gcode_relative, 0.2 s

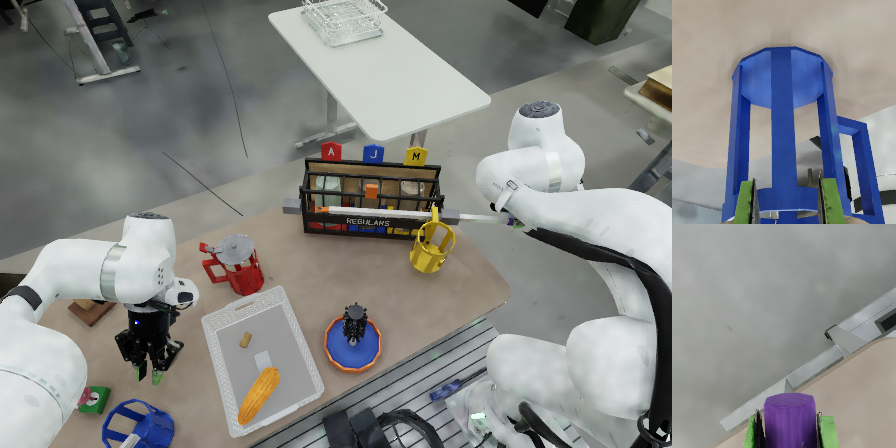R 329 -629 181, -14 -22 -97, -85 52 0, 24. L 377 299 142, -48 39 -79, -64 -77 0, 31. Camera 21 49 943, 53 -27 -80, -45 -89 0

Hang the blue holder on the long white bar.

T1 G91 G1 X0.0 Y0.0 Z0.0 A0.0 B0.0 C0.0 S0.5
T2 G91 G1 X-1.1 Y1.5 Z-2.6 A0.0 B0.0 C0.0 S30.9
